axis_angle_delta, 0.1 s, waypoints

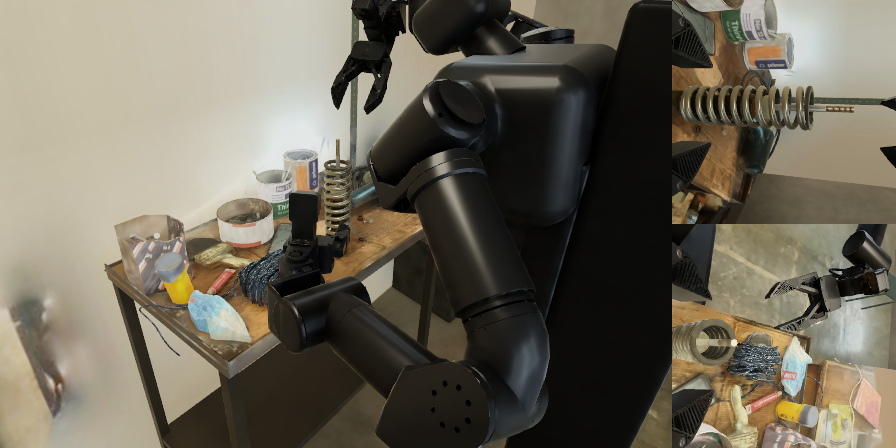R 372 -105 361, -12 69 -71, 98 17 1, 71. L 278 99 176, 50 -85 -17, -86 -50 0, 61. Camera -261 720 648, 55 -67 -49, -77 -63 0

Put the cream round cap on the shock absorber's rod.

done
